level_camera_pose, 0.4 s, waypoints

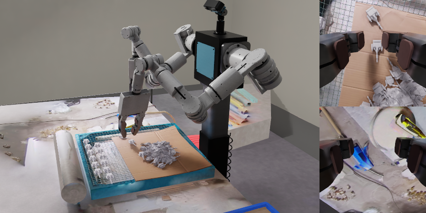R -159 765 2258, -2 100 -1, -36 -2 -93, 101. L -171 809 1780, -19 94 29, 87 2 50, 51. Camera 928, 0 34 94, 100 0 0
R460691814498600499464498407101 L457702695481594529587502550051

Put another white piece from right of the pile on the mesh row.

L460703696482594528586502550051
